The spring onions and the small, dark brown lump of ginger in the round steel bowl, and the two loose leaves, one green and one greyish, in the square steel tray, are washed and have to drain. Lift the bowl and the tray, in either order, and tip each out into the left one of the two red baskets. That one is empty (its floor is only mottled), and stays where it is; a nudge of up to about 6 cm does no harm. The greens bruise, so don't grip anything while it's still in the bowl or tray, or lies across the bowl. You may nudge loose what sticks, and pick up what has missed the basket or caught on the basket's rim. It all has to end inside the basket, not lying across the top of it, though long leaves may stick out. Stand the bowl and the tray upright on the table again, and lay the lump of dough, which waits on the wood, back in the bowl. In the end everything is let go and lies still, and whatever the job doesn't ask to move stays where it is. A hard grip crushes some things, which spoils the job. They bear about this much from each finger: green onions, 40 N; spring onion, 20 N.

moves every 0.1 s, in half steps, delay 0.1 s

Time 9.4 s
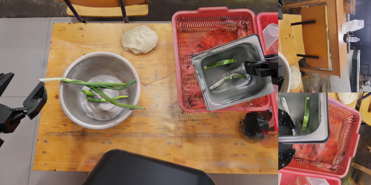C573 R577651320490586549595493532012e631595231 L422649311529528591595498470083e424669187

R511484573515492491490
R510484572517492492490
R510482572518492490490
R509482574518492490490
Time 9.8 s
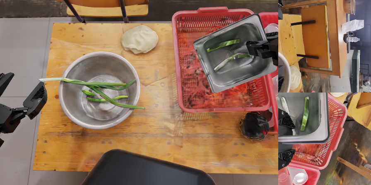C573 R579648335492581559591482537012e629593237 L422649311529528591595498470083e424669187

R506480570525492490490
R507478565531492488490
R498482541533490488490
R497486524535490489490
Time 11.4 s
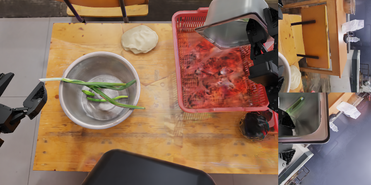C573 R579634346492493599569428501012e633605220 L422649311529528591595498470083e424669187

R495516462535500493490
R498516466530500493490
R499514476519500495490
R498510480517500496490
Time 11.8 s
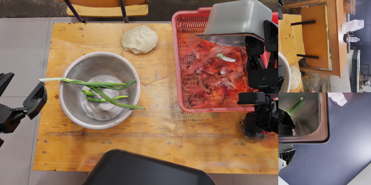C573 R578636339491470595566426483012e633608224 L422649311529528591595498470083e424669187

R497502482518500494490
R496506483514498497490
R498504485514498497490
R497502489511500497490
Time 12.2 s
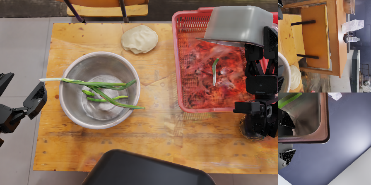C573 R578636336490460591564427475012e632609228 L422649311529528591595498470083e424669187

R497502489511500497490
R495502485514498497490
R498504487510498499490
R499504494
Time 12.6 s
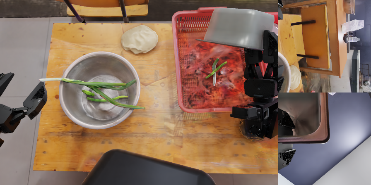C573 R578637333489453588562428469012e631610230 L422649311529528591595498470083e424669187

hold
R497498498
R498498496
R498498496
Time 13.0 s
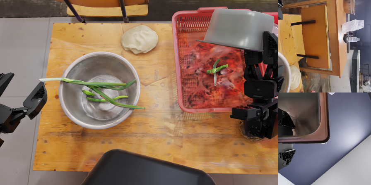C573 R578637333489452587562428469012e631611231 L422649311529528591595498470083e424669187

hold
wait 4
R500500500494502501490
R500500500486502503490
R502494497477504507490
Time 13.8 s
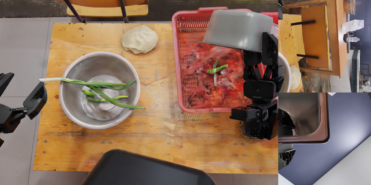C573 R578638333489455589563428471012e631610229 L422649311529528591595498470083e424669187

R500490496470504510490
R497486493467504512490
R497482493467504512490
R495480492468504513490
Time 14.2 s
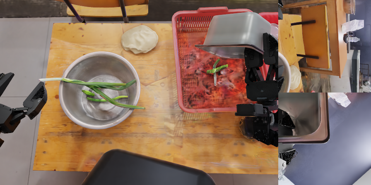C573 R578639332495478597567427487012e633607218 L422649311529528591595498470083e424669187

R495480492469504512490
R493480493468502511490
R494480494468502511490
R494476494469502512490
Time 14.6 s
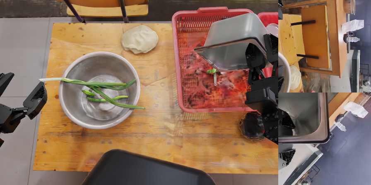C573 R578639331499505600574432504012e633605208 L422649311529528591595498470083e424669187

R496476495468504511490
R498472496469504509490
R496470500471502508490
R499476497470502510490
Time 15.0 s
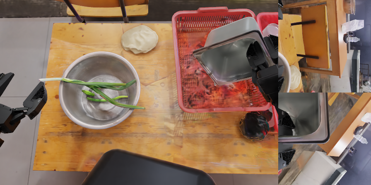C573 R577639328500533594580443520012e633604209 L422649311529528591595498470083e424669187

R503482492470504510490
R502490485469506512490
R503498480469506512490
R503506472468506513490
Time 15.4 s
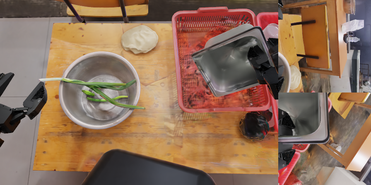C573 R576639324499556583585457531012e633600216 L422649311529528591595498470083e424669187

R502512463467506515490
R500520455467506515490
R500526451467506515490
R498532447470506514490
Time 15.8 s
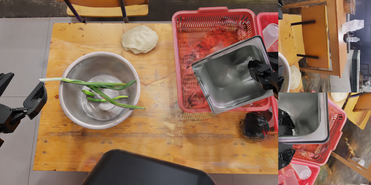C573 R576643315495575566590475536012e633598220 L422649311529528591595498470083e424669187

R497536444472508515490
R497542437470506514490
R498540438470506514490
R496540439472506515490
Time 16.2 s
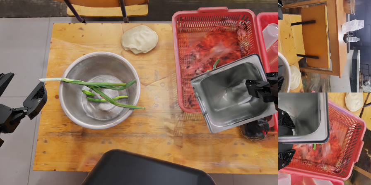C573 R575651303489586549593492535012e633599219 L422649311529528591595498470083e424669187

R496540439472506515490
R495540436470506514490
R495540436470508514490
R495544436472508515490
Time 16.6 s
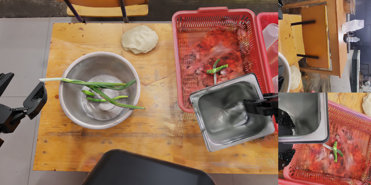C573 R574659290482593532595508531012e633601215 L422649311529528591595498470083e424669187

R494548437474506515490
R492554444477508514490
R493558451481510512490
R492558453482512510490
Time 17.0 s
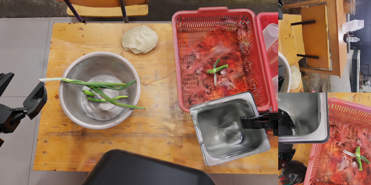C573 R573669279475595518595521523012e633603210 L422649311529528591595498470083e424669187

R490562459488512509490
R492568467491512506490
R489566468491512506490
R487562471493512507490
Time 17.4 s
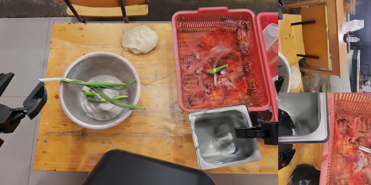C573 R573682273473595514596525513012e633605205 L422649311529528591595498470083e424669187

R490556475496510507490
R489546479497508505490
R490536482495506504490
R491528485496506502490
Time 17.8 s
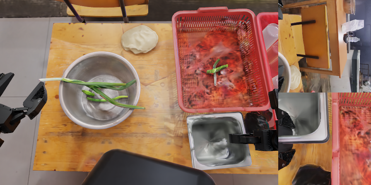C573 R573693270472595514596527506012e632606202 L422649311529528591595498470083e424669187

R492516490
R492512490
R494514491500502504490
R492514490498504503490
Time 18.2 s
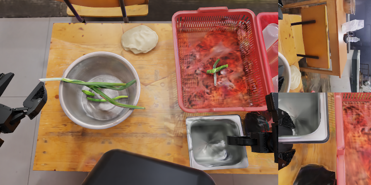C573 R573697269473595514596527503012e632606201 L422649311529528591595498470083e424669187

R494512491
R494512491498502503490
R491512492
R494510491
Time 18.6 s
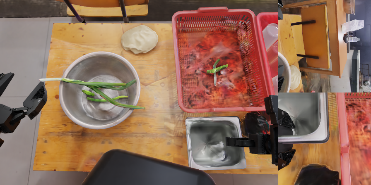C573 R573700268473595515596528501012e632606201 L422649311529528591595498470083e424669187

R494504494
R493500496
R495500497
R495500497
R495498497
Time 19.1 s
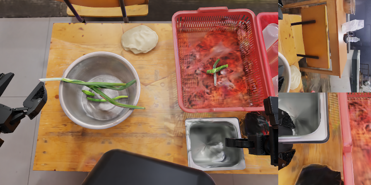C573 R572701268472595514596528501012e632607201 L422649311529528591595498470083e424669187

R495498497
R497500498
hold
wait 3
R500498500500502500535
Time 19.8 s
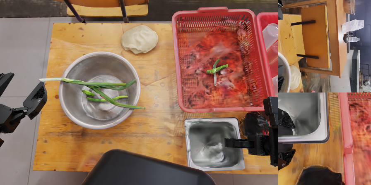C573 R572701268471595514596529501012e632607201 L422649311529528591595498470083e424669187

R500498500500502500535
R503498499500500500529
R504494500500500500513
R512468496500502500506
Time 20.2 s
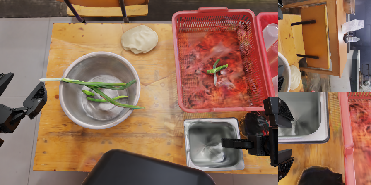C573 R571701267471595514596529501043e632606200 L422649311529528591595498470083e424669187

R520444494
R518420497506496499500
R513402498508492498500
R483428513515482498500
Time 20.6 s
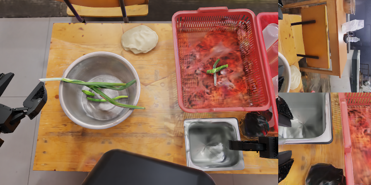C573 R574688265470594513595530502046e631606195 L422649311529528591595498470083e424669187

R455460527523474498500
R434472523522468499500
R434472523522470499500
R434474523522470499500
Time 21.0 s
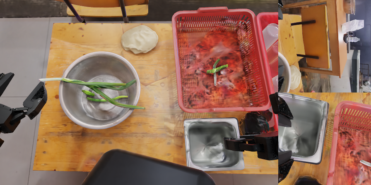C573 R565679269468592521593528523047e632606198 L422649311529528591595498470083e424669187

R434474523522470499500
R434474520522470499500
R434476520522470499500
R434476520520468498500
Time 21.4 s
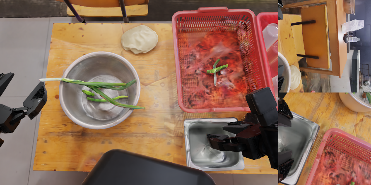C573 R551674274463589527586522546047e633605208 L422649311529528591595498470083e424669187

R434474520520470498500
R434476520522470499500
R434478520522468499500
R431482516522468499500
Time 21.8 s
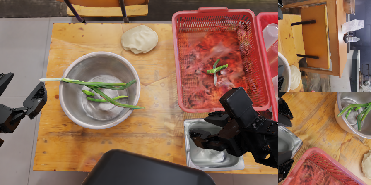C573 R538669278457585531573513567047e633601221 L422649311529528591595498470083e424669187

R432486515523468500500
R431492509523466500500
R431498505522468499500
R431506497520468498500
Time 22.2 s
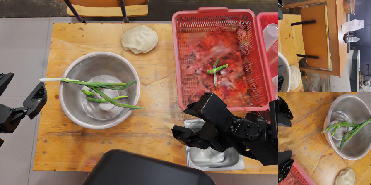C573 R523667282449579535555499583047e630598235 L422649311529528591595498470083e424669187

R433512494520466498500
R434518490519466500500
R434520490519468500500
R436524486519468500500
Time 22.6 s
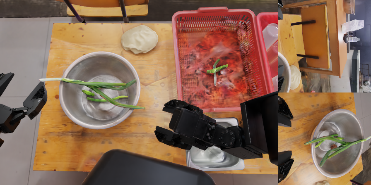C573 R509669282442574534534483593047e624597250 L422649311529528591595498470083e424669187

R436524489519468500500
R436526489519468500500
R435526491520468498500
R441526489518470497500e447506559
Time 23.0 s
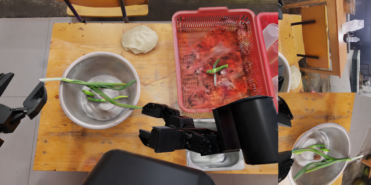C573 R496673280434568531511468594047e616599263 L422649311529528591595498470083e424669187

R448522493517474499500
R465516495512482500500
R472514497510486499500
R472512497508486498500
